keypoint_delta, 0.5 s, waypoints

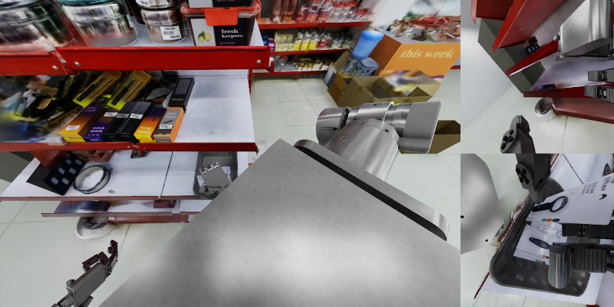R -118 692 308, -25 97 5, -3 4 -100, 34, tips -59 -69 135, -66 -109 132, -43 -129 132, -6 -90 64. L -655 828 -15, -92 28 28, 34 21 91, 129, tips -62 47 147, -94 191 126, -74 219 119, -11 105 32. Base. Head -45 55. Camera 797, -1 81 58, 100 2 0

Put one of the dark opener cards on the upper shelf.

R496499490509500512507504504t500500500i500501499m500500500r500500500 L499499499501502501500501501t500500500i500500500m500500500r500500500 B500500500 E500500
